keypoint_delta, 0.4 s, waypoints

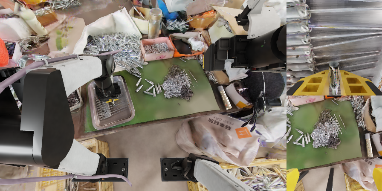R 228 244 216, 3 88 48, 100 -2 -2, 94. L -148 527 236, -1 100 -3, 96 2 29, 11. Camera 550, 0 90 44, 100 0 0

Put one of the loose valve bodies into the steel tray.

R500500500 L496496498495500503504500505
